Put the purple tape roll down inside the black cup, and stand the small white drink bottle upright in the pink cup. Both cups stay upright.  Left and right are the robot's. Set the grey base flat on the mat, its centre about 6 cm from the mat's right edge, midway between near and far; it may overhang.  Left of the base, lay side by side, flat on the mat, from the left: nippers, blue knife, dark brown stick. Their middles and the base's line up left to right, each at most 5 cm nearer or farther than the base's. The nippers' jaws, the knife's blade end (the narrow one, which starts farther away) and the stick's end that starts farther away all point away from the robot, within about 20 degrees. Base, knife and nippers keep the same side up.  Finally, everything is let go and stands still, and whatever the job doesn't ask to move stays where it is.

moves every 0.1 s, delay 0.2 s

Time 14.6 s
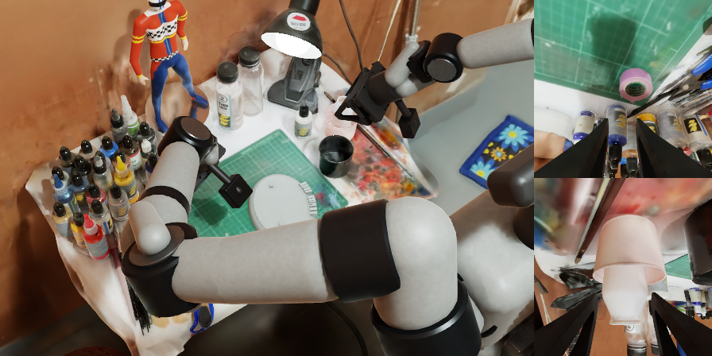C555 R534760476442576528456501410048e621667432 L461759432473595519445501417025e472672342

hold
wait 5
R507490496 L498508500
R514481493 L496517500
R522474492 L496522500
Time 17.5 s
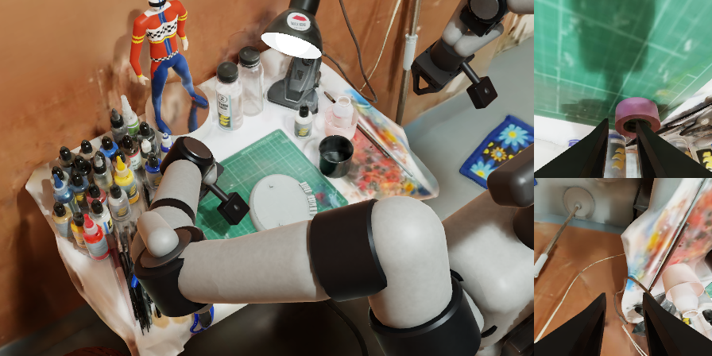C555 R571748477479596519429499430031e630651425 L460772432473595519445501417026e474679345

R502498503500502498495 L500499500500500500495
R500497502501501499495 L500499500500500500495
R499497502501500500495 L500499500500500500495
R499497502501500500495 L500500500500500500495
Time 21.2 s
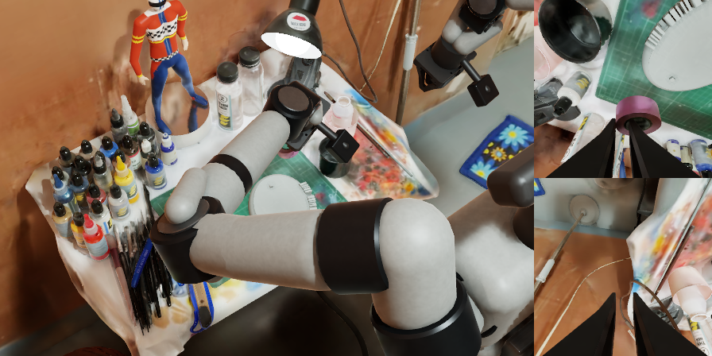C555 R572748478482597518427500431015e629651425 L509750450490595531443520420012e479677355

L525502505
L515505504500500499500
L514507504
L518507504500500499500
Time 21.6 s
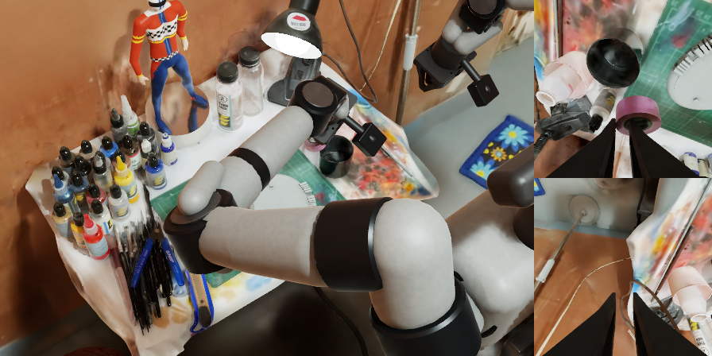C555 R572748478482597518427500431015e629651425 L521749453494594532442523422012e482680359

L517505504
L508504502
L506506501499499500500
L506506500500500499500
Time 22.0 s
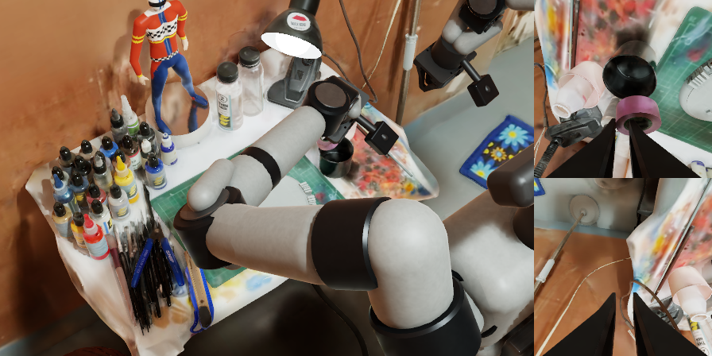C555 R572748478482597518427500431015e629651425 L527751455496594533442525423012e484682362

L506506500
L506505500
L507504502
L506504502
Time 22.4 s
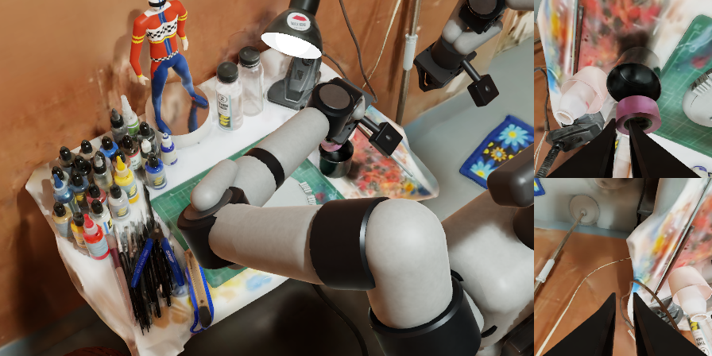C555 R572748478482597518427500431015e629651425 L529752456497594533442525423012e485683363

L505504501500500499500
L504504500
L502504500
L501502500
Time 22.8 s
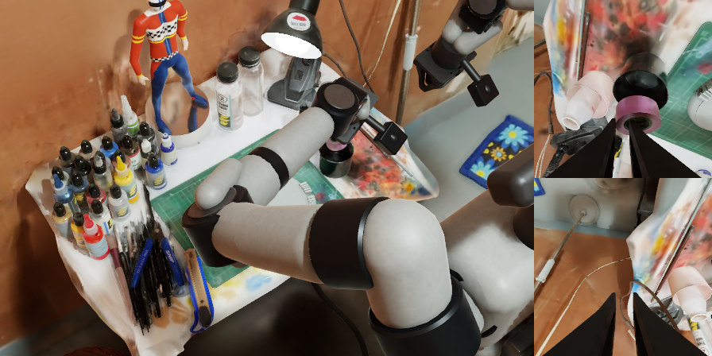C555 R572748478482597518427500431015e629651425 L531753456498594533442526423012e486684363

L500502500
L500502500
L500502500
hold
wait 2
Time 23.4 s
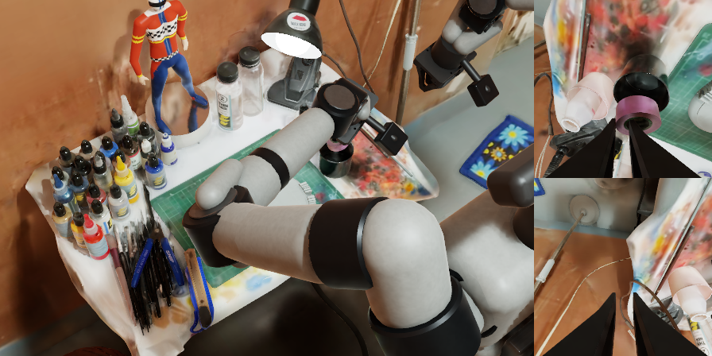C555 R572748478482597518427500431015e629651425 L531753456498594533442526423012e486685364

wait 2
L500510500
L500519501
L500524499
L501520499
L502515500
L502509500
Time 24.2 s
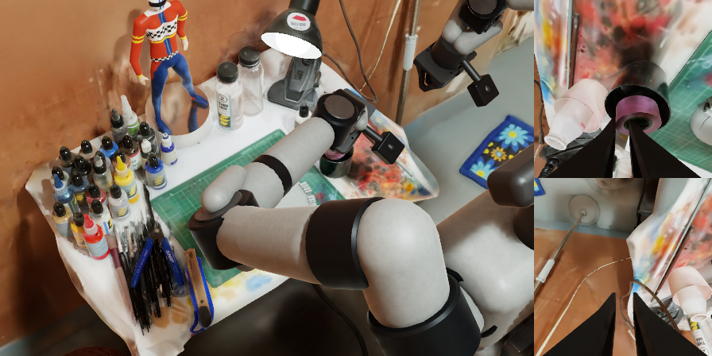C555 R572748478482597518427500431015e629651425 L530761457497594533443526422012e487688364

L502507499
L502507500
L502509499
L502507498
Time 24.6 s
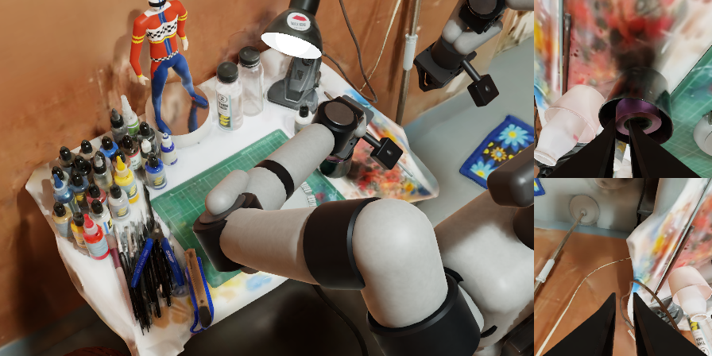C555 R572748478482597518427500431015e629651425 L530765457497594534443526422012e489690364

L502506499
L502503499
L502504499
L502505499
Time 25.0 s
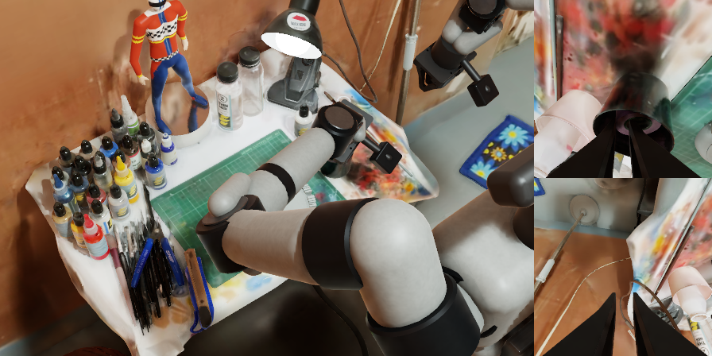C555 R572748478482597518427500431015e629651425 L530767457497594534443526422012e489691365

L502505499
L502503498
L502500499
L502500499500501500514
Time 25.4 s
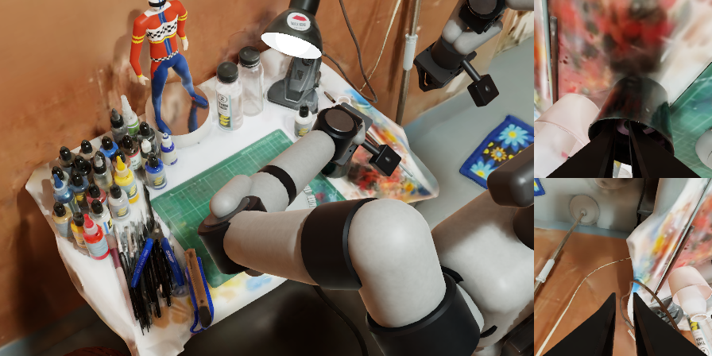C555 R572748478482597518427500431015e629651425 L530769457497594534443526422012e490692365

L502500500500501500507
L502500500
hold
hold
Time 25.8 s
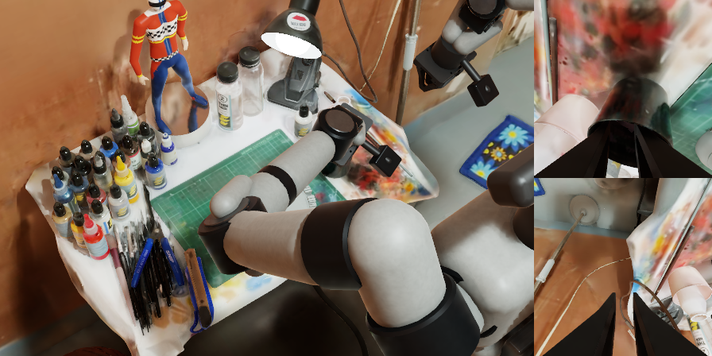C555 R572748478482597518427500431015e629651425 L531769457497594534443526422020e490692365

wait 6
L498487498
L497475495
L495466493
L489464492
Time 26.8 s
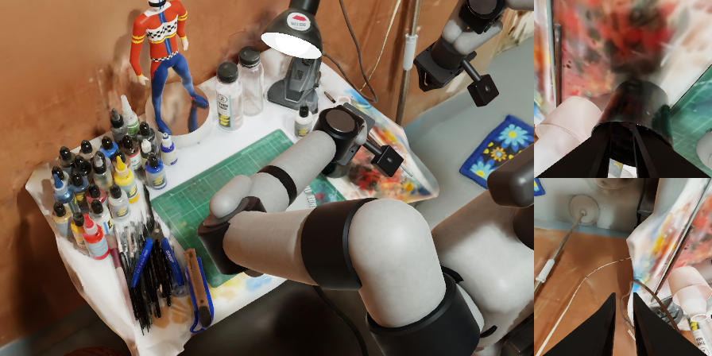C555 R572748478482597518427500431015e629651425 L532765455499594534441527424019e488690364

L481470485497491500500
L476477477495486498500
L480486480495488498500
L479492479495488499500
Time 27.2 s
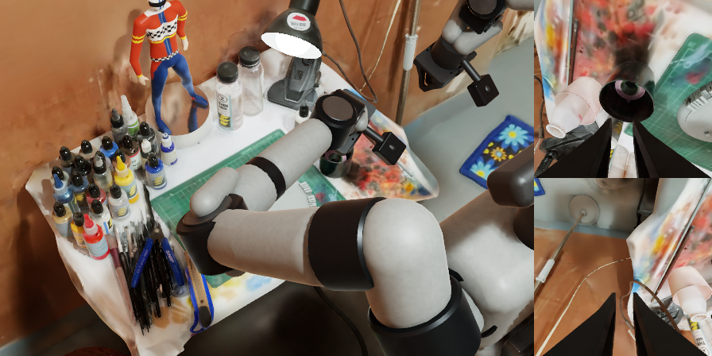C555 R572748478482597518427500431015e629651425 L528754450498595531448526418019e483684359

L479493475495485498500
L476495470494483497500
L474498468492482497500
L481499477494488498500
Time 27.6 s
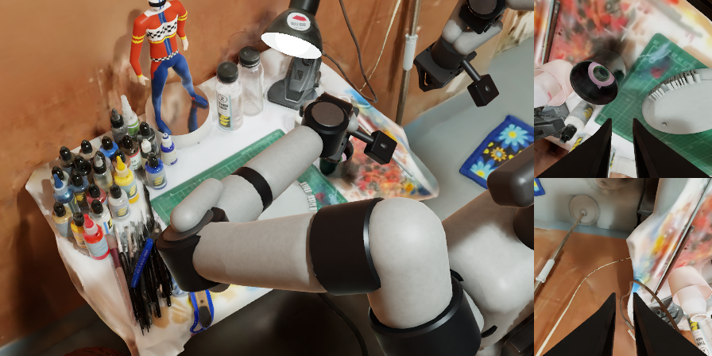C555 R572748478482597518427500431015e629651425 L521751441496597524465522409019e478682353

R498502491500502499500 L482498478495488498500
R496505482499503499500 L480497472494484497500
R496506483 L483498477495488498500
R499509479498503498500 L484499481495490498500
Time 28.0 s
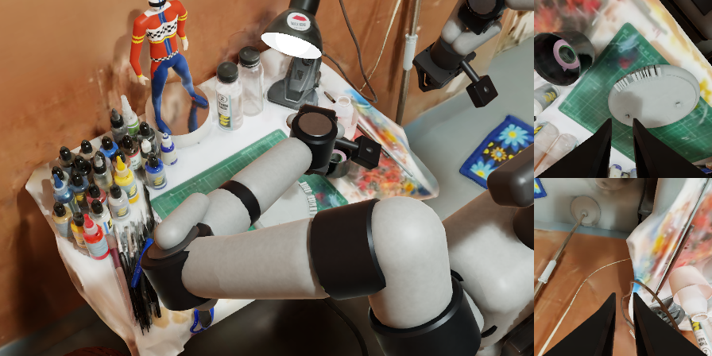C555 R570749475483597518426500433015e629650425 L513751431496599516483515403019e475680346

R498511473497505497500 L486499480495488497500
R496510471497503497500 L487499482496489498500
R497510479498503498500 L489504484496492498500
R497510483498503498500 L492506486496493498500
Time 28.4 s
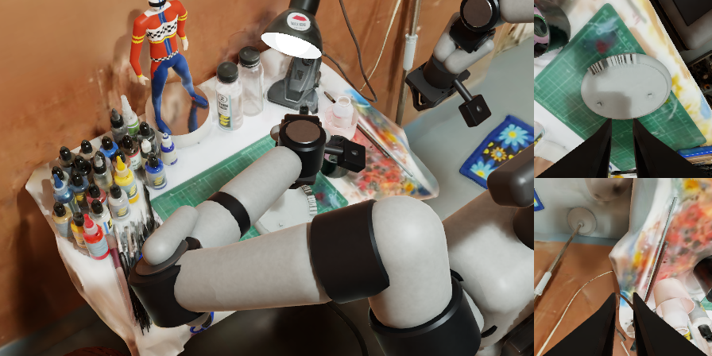C555 R568752466487598515423499436015e630650425 L507752425496599511497511401019e473679341

R498512483498503498500 L492506487497493498500
R498511485498502498500 L494504489497494499500
R498508487 L496502492498496499500
R500510491498501499500 L498503495498495499500
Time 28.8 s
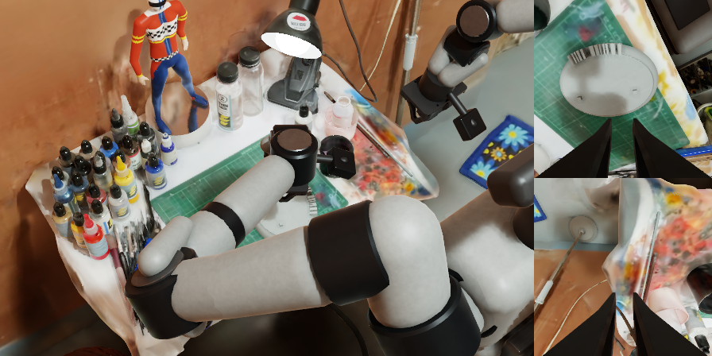C555 R567754462489598515420500440015e630651425 L504755421497600507504507400019e472679339

R501511493 L499506496497494498500
R502511493498501498500 L500506497497494498500
R503510494499502498500 L500505498498494498500
R503510495 L500504498498494499500
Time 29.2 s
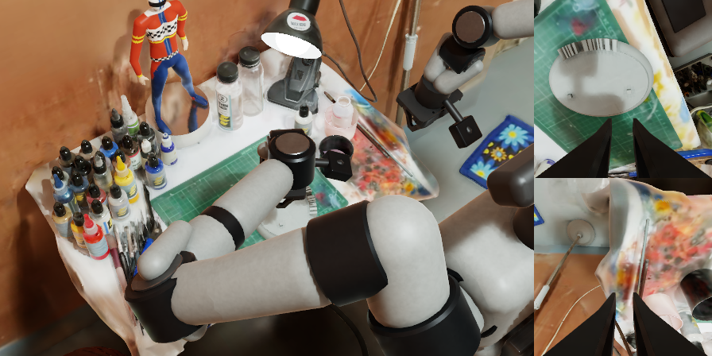C555 R566756460490599513420499440015e629652425 L504757419498600505510505401019e472680338

R504510495498501498500 L499504498497494499500
R503510494498501498500 L500504498497495499500
R503508496 L500503498498496499500
R503506496
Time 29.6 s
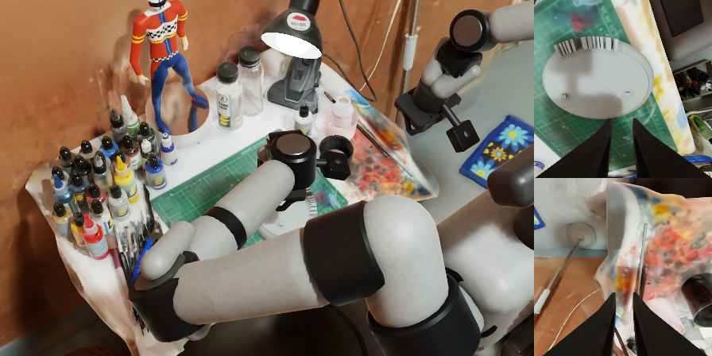C555 R565758459491599512419500442015e628653426 L503759419499600503516503401019e473682339

R503505497
R504504498
R503504497
R503504498
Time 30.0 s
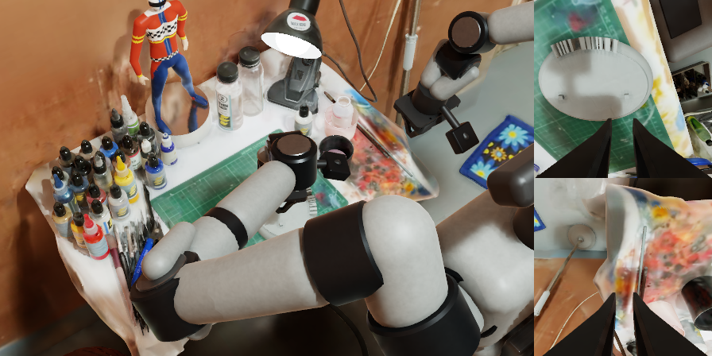C555 R566759459491599512419500442015e628653426 L503759419499600502517503402019e473683340

R502502499
hold
hold
hold
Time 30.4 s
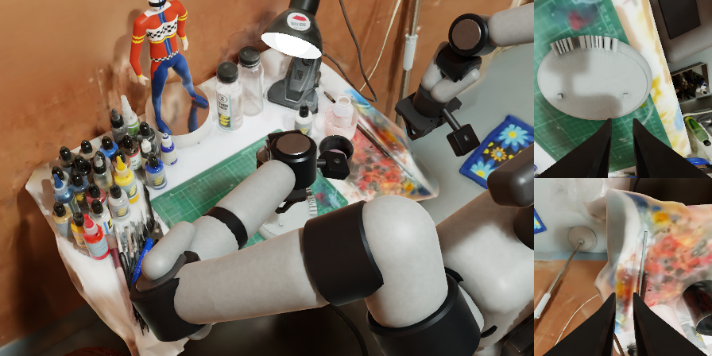C555 R566759458492599512419500442015e628654426 L503759419499600502518502402019e473683340

L501509499500499500500
L501518498500498500500
L501515498
L501513499
L501513500
L500514500501500500500
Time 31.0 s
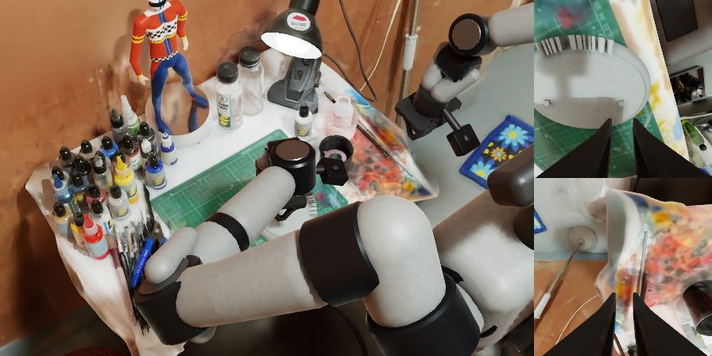C555 R566759458492599511419500442015e628654426 L504764418500600500521500402019e474686340

L502510499
L502508501
L502507503
L501508502
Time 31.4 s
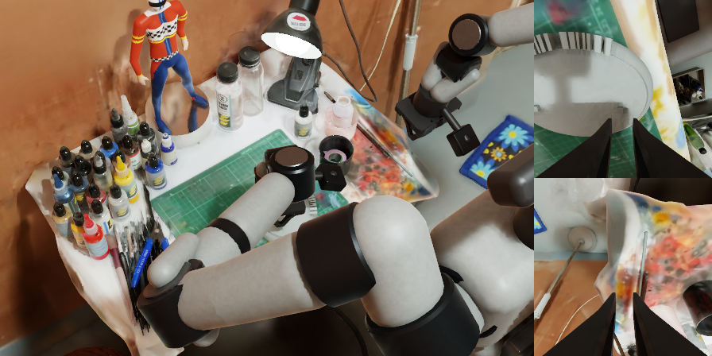C555 R566759458492599511419500442015e628654426 L503768418501600500523500403019e474688340

L501507501
L502506501
L502506501
L502507501
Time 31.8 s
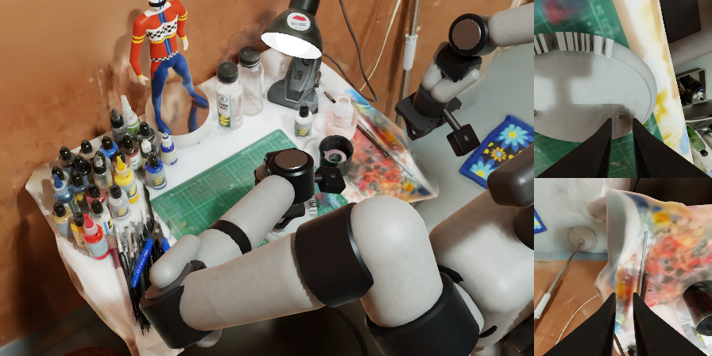C555 R566759458492599511419500442015e628654426 L503770418501600500523500403019e475689340

L502506501
L502503501
L502501501
L501501501501502501480
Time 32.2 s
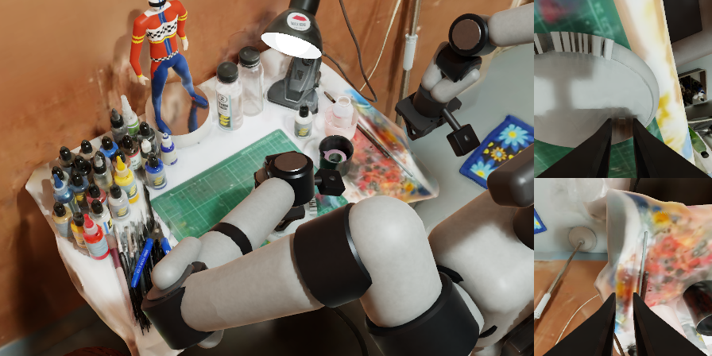C555 R566759458492599511419500442015e628654426 L503772418501600500523500403019e475690340

L501501501501502501480
L502501501501502501494
L502501501501501500495
L501501500501501500495
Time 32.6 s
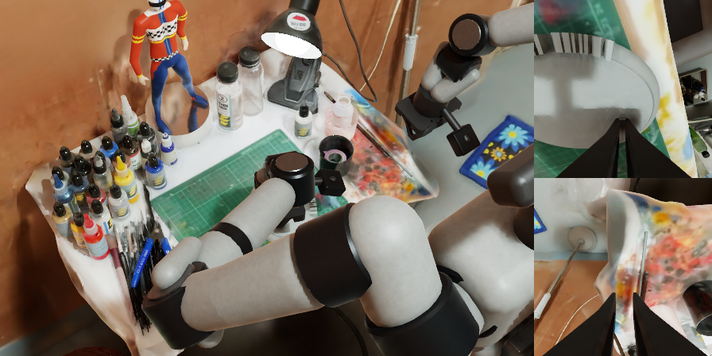C555 R566759458492599511419500442015e628654426 L503772418500600500522500403005e475690340

hold
hold
hold
hold
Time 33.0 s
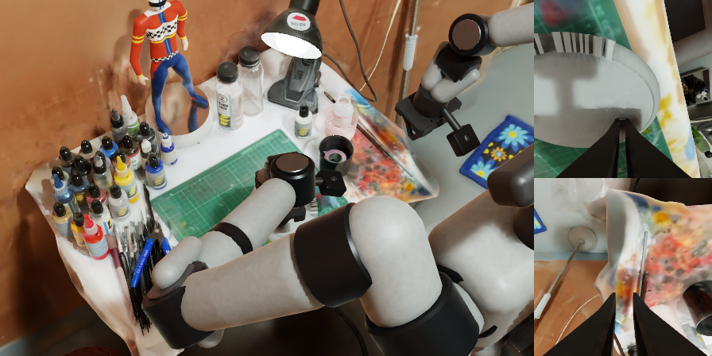C555 R566759458492599511419500442015e628654426 L503772418500600501522501402005e475690341

L501497499
L501493500
L503492506500496500495
L504492512499491500495
L508493521499486500495
L510494528500483499495
L507495520501489499495
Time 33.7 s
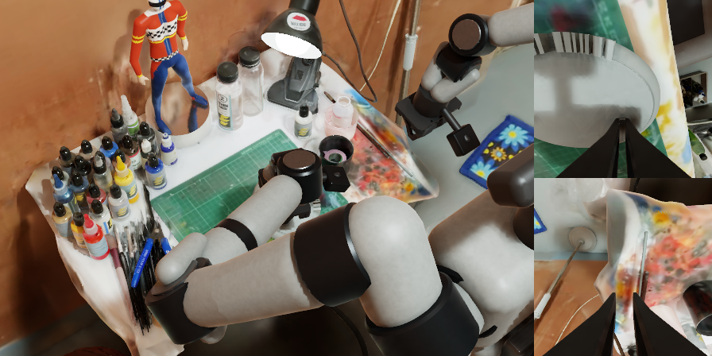C555 R566759458492599511419500442015e628654426 L506771421499600501531501405005e477692344

L508496516500490499495
L506497515499488500495
L507495518500489499495
L506494514500493499495
